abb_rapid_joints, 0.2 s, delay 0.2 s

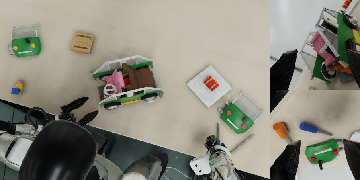R joints -66 -112 93 -8 -40 -23 12, 230 -343 61, 46 -5 -89, 54 81 23, 59. L joints 3 80 -58 -45 27 9 48, 188 75 122, 79 -61 8, -24 -43 -87, 68. Camera 55 -128 928, 28 11 -95, 36 -93 0
T_ROB_R: MoveAbsJ [-65.9,-112.5,93.5,-8.1,-39.9,-23.1,12.1], vmax, fine, tool0;
T_ROB_R: g_MoveTo 59.0;
T_ROB_L: MoveAbsJ [2.7,80.1,-58.5,-45.2,26.8,9.0,48.5], vmax, fine, tool0;
T_ROB_L: g_MoveTo 67.9;

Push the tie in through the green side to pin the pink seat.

T_ROB_R: MoveAbsJ [-63.6,-116.5,95.8,-15.2,-47.1,-17.7,17.2], vmax, fine, tool0;
T_ROB_R: g_MoveTo 59.8;
T_ROB_L: g_MoveTo 68.2;
